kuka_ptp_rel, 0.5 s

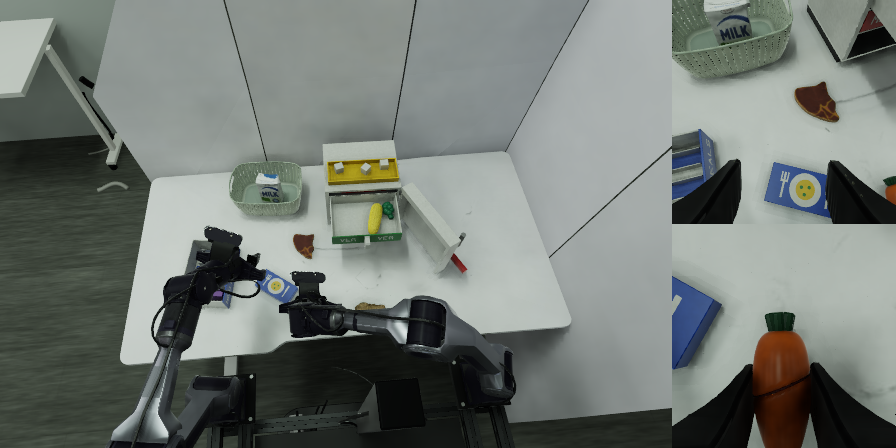R joints 74 126 -89 -31 58 96, 209 93 55, 43 -3 -90, -8 -100 0, 29. L joints -8 60 -46 -17 41 25, 277 231 232, 62 -26 -74, -38 -92 0, 48. Camera -99 32 1038, 48 -1 -88, -7 -100 -2

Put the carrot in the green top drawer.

R: PTP_REL {A1 -12.20, A2 -7.54, A3 -7.19, A4 6.13, A5 1.02, A6 -24.79}
R: GRIP(0.0)
L: GRIP(48.3)
